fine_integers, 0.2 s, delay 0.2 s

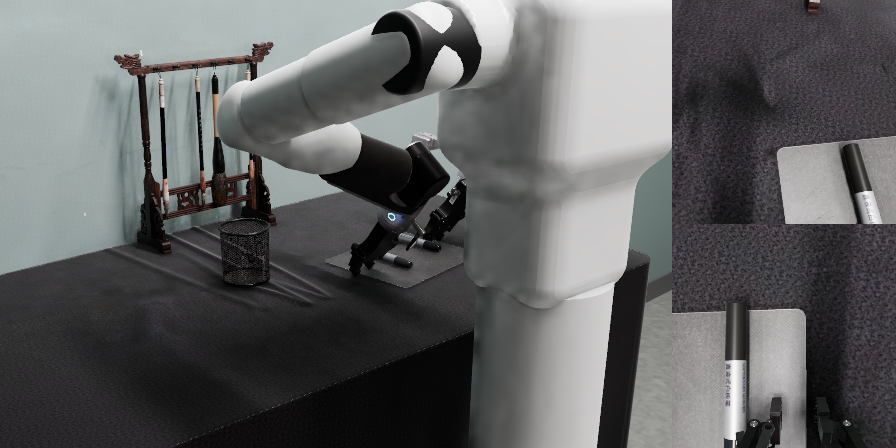R 458 -291 17, 49 15 -86, 15 -99 -8, 26. L 421 -71 19, 63 -8 -78, 3 -99 12, 26. Camera -610 844 547, 73 -61 -31, -64 -77 0
45825,-29110,1728,-29123,-1822,-7820,2575,42072,-7103,1893,28667,959,10053,2605

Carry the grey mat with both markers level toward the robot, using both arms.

45621,-28628,1503,-29180,-1837,-7682,2478,41951,-7533,1674,28764,843,9945,2532
